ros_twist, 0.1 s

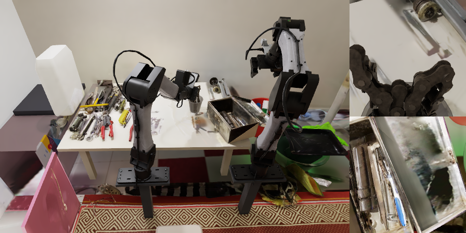R 275 -280 297, 45 -1 -89, -3 -100 0, 94. L 416 -5 134, 77 -45 -45, -51 -86 0, 22. Camera -541 120 730, 78 -2 -62, -3 -100 0

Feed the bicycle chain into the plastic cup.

right_twist: {linear: {x: 0.000, y: 0.000, z: 0.000}, angular: {x: 0.00, y: 0.00, z: 0.00}}
right_gripper: {position: 0.094}
left_twist: {linear: {x: -0.002, y: -0.003, z: -0.069}, angular: {x: 0.19, y: 0.30, z: 0.00}}
left_gripper: {position: 0.000}
